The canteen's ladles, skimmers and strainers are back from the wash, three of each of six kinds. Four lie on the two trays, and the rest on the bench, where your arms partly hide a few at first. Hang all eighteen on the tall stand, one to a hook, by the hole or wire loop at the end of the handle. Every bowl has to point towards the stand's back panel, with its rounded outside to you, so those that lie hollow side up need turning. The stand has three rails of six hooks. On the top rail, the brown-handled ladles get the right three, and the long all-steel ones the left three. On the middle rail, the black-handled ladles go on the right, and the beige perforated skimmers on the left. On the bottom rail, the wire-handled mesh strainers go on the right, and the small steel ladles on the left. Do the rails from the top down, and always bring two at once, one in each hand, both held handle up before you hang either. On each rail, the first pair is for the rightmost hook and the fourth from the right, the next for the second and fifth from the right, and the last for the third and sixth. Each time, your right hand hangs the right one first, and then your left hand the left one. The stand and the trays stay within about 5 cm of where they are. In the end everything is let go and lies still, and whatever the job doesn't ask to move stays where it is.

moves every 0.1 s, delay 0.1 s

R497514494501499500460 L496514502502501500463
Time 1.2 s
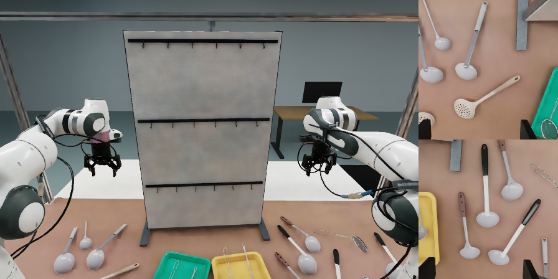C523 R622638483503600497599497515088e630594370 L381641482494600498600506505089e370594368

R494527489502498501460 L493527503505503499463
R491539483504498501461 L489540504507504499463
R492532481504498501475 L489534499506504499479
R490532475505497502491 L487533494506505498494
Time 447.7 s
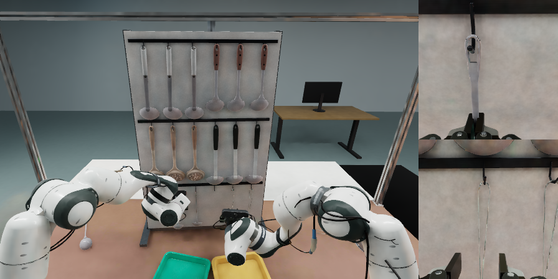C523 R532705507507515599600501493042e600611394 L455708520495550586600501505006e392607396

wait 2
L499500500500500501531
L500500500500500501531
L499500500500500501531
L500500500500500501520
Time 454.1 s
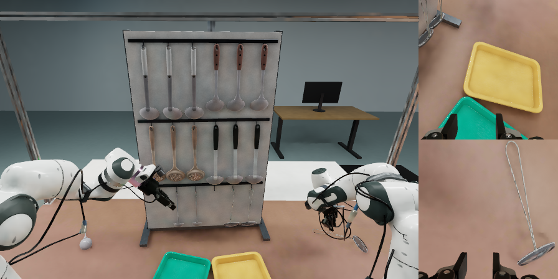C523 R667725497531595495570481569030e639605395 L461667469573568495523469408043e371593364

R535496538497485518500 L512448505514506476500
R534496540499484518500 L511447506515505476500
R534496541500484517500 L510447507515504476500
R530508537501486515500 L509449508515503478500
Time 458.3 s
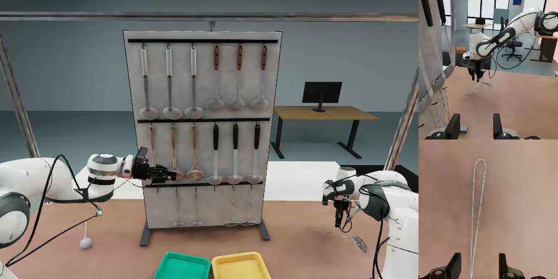C523 R682738517508600497549499587042e654622412 L460639482596525510513491401038e367593362

R489499503493503493500 L451523500487489509500
R490500503493503493500 L451522499487489509500
R490500504494503493500 L451522498487488509500
R490500504494503493500 L451522498487488509500
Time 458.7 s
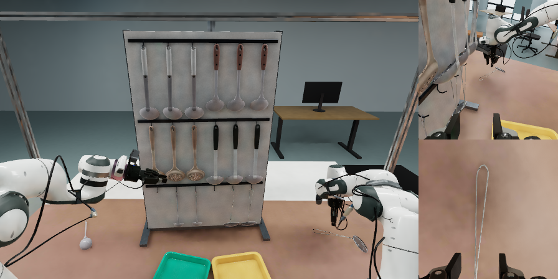C523 R678737519515599492550500587042e650624415 L447646488593533518525481405038e366593362

R490500504494503492500 L452522497487488509500
R491500504494503492500 L452522497487488509500
R490500504494503492500 L452522498486488509500
R490500504494503492500 L452522498486488509500
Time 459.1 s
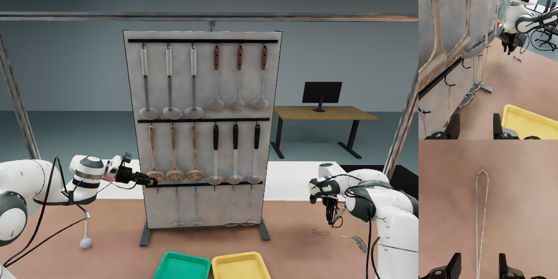C523 R675736520522597487551499586042e646627418 L434653492587542525539472412038e365593361

R490500504494503493500 L453522498487488509500
R490500504494503493500 L453522499487488509500
R491500504494503492500 L453523500487488509500
R491499504494503492500 L453524501487488509500
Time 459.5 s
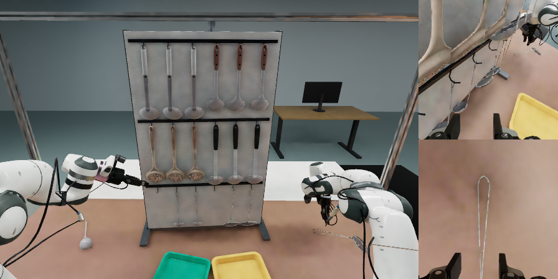C523 R671736522529594482553500585042e642631421 L421659496580551530551466421038e365593361

R491500505494503492500 L453525503486488509500
R490500505494503492500 L454527505486488509500
R491500505494503492500 L454528507486488509500
R494501504495503494500 L454528510486488509500
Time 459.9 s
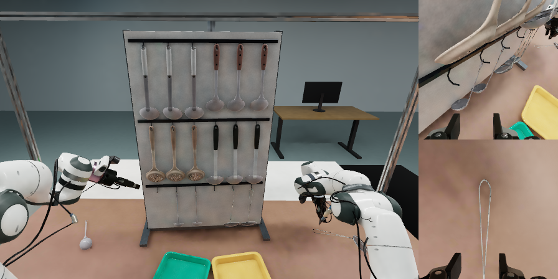C523 R667735523537590477554499584042e638636424 L409665499573560533563461432038e364593362

R498501502497503497500 L454527512486488509500
R501501500498502499500 L454526513486488509500
R504500498 L453526514486487509500
R504500496 L453526514486487509500
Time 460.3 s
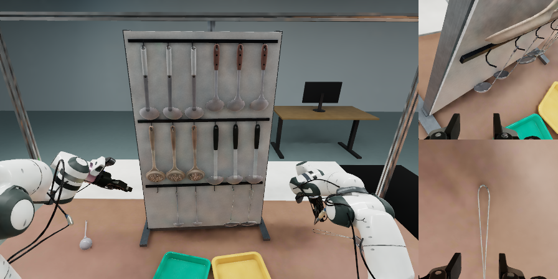C523 R666735525539589476554499584042e636640426 L396672503564569534573459446038e365594366

R502500496 L453525514486487509500
R501501497 L453525513486488509500
R501502499 L452525513486487509500
R500502499 L452524513486487509500
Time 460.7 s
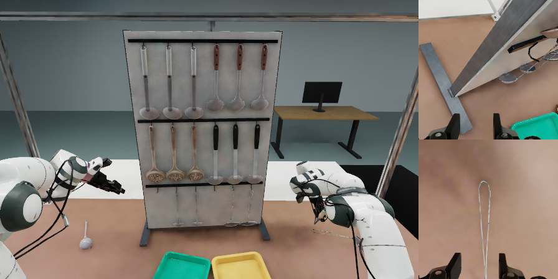C523 R667735524539588474555500583042e636640427 L384679508555577533582459460038e365595372

L452524513486487509500
L451524514486487509500
L452524513486488509500
L451524513486488509500
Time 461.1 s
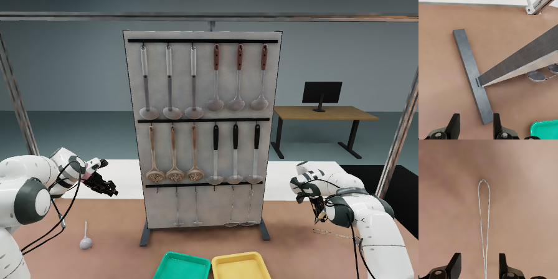C523 R667735524539588474556500583042e636641427 L371686513545584531589461476038e365597380

L451524512485488509500
L452524510485487508500
L451523510484487508500
L451523509484487508500
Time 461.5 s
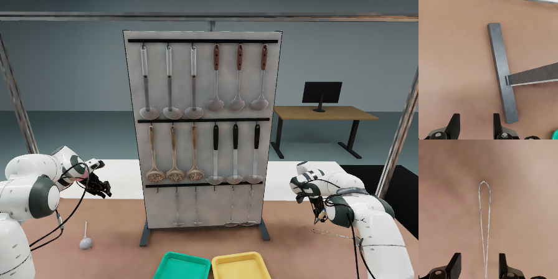C523 R667735524538589474556500583042e636641427 L359693518535590526594466491038e365600389

L450523509484488508500
L450523510484487508500
L449523510484487508500
L449522510484487508500
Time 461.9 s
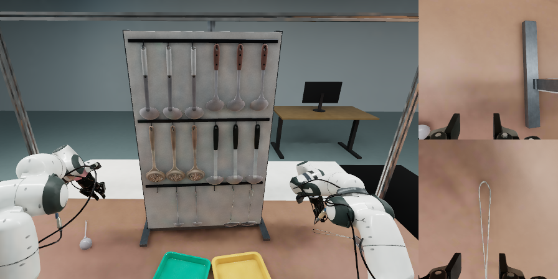C523 R667735524538589474556500583042e636641427 L347700522526595519596472507038e365606399

L449523509484487509500
L448523509484487509500
L447524509484486509500
L459517505488490507500
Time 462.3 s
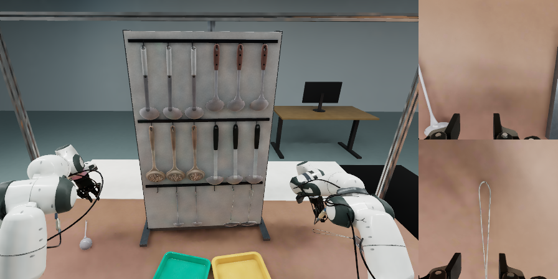C523 R667735524538589474556500583042e636641427 L336707527518598510596480521038e363613409

L459519504488490507500
L458522503488489507500
L454525502486488508500
L460519500488490507500
